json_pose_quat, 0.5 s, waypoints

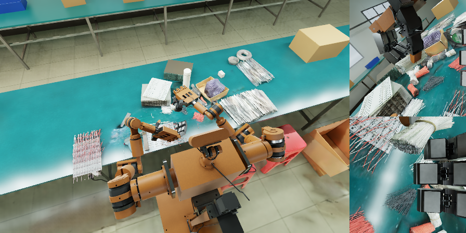R 562 -43 193, -21 21 -96, -85 45 28, 24, tips -137 -53 130, -134 -94 126, -97 -109 121, -77 -136 108. L 460 75 196, 99 -13 3, -13 -99 9, 107, tips -134 44 139, -199 164 116, -174 194 114, -146 218 103. Camera -209 223 1281, 53 -17 -83, -30 -95 1
{"right": {"position": [0.562, -0.043, 0.193], "rotation": [0.036, 0.506, -0.850, -0.144], "gripper": 0.024, "thumb": [-0.137, -0.053, 0.130], "index": [-0.134, -0.094, 0.126], "middle": [-0.097, -0.109, 0.121], "ring": [-0.077, -0.136, 0.108]}, "left": {"position": [0.460, 0.075, 0.196], "rotation": [0.076, 0.695, -0.013, 0.715], "gripper": 0.107, "thumb": [-0.134, 0.044, 0.139], "index": [-0.199, 0.164, 0.116], "middle": [-0.174, 0.194, 0.114], "ring": [-0.146, 0.218, 0.103]}}

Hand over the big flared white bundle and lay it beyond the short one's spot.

{"right": {"position": [0.529, -0.004, 0.192], "rotation": [0.041, 0.538, -0.825, -0.171], "gripper": 0.023, "thumb": [-0.137, -0.052, 0.131], "index": [-0.134, -0.095, 0.126]}, "left": {"position": [0.462, 0.056, 0.196], "rotation": [0.077, 0.694, -0.013, 0.716], "index": [-0.200, 0.164, 0.116], "middle": [-0.175, 0.194, 0.114], "ring": [-0.146, 0.218, 0.102]}}
